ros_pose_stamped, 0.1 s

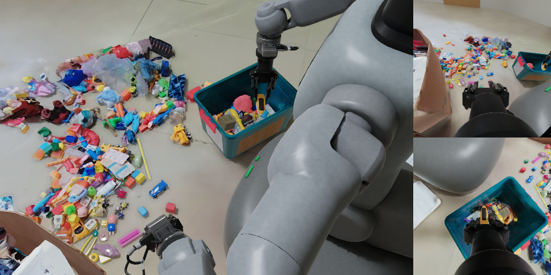R 319 -282 167, -14 22 -97, 84 55 0, 30. L 309 305 266, 60 -31 -74, -35 -93 10, 37. Camera -22 559 1202, 32 -48 -82, -83 -56 0
right_pose: {position: {x: 0.3189, y: -0.2817, z: 0.1665}, orientation: {x: -0.472, y: -0.872, z: -0.065, w: 0.114}}
right_gripper: {position: 0.0299}
left_pose: {position: {x: 0.3088, y: 0.3048, z: 0.2664}, orientation: {x: 0.920, y: -0.147, z: 0.345, w: 0.111}}
left_gripper: {position: 0.0374}

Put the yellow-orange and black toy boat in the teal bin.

right_pose: {position: {x: 0.3170, y: -0.2958, z: 0.1108}, orientation: {x: -0.475, y: -0.870, z: -0.062, w: 0.117}}
right_gripper: {position: 0.0000}
left_pose: {position: {x: 0.3088, y: 0.3050, z: 0.2663}, orientation: {x: 0.920, y: -0.147, z: 0.345, w: 0.110}}
left_gripper: {position: 0.0380}
